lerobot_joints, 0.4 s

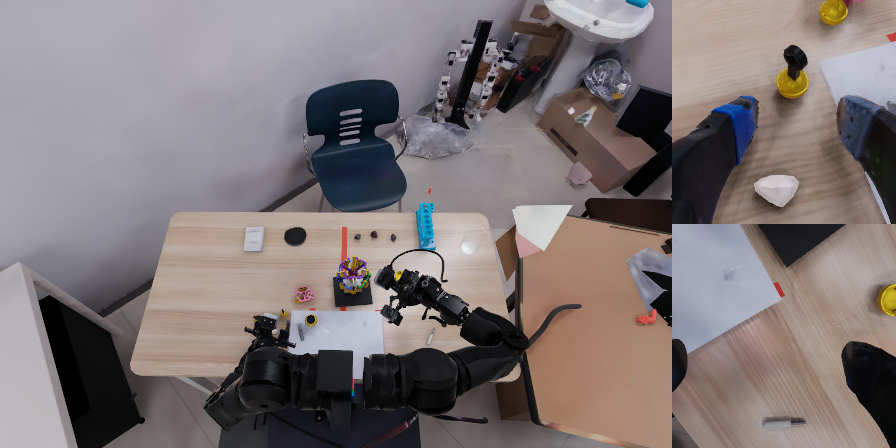R joints 46 59 -68 106 58 14 -53, 276 -126 169, 24 33 -91, 86 -51 4, 79. L joints 10 -34 29 59 -31 -7 -23, 261 212 22, 83 -26 -50, -30 -95 1, 44. Camera -139 9 1249, 53 2 -85, 1 -100 -2
{"right_j1.pos": 46.1, "right_j2.pos": 59.4, "right_j3.pos": -67.8, "right_j4.pos": 105.9, "right_j5.pos": 58.2, "right_j6.pos": 14.0, "right_j7.pos": -53.1, "right_grip.pos": 88, "left_j1.pos": 9.7, "left_j2.pos": -34.5, "left_j3.pos": 28.8, "left_j4.pos": 59.1, "left_j5.pos": -31.3, "left_j6.pos": -7.2, "left_j7.pos": -22.9, "left_grip.pos": 48}

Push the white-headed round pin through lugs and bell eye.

{"right_j1.pos": 46.1, "right_j2.pos": 59.4, "right_j3.pos": -67.8, "right_j4.pos": 105.9, "right_j5.pos": 58.2, "right_j6.pos": 14.0, "right_j7.pos": -53.1, "right_grip.pos": 88, "left_j1.pos": 5.4, "left_j2.pos": -32.2, "left_j3.pos": 30.1, "left_j4.pos": 53.5, "left_j5.pos": -30.0, "left_j6.pos": -9.0, "left_j7.pos": -23.7, "left_grip.pos": 49}
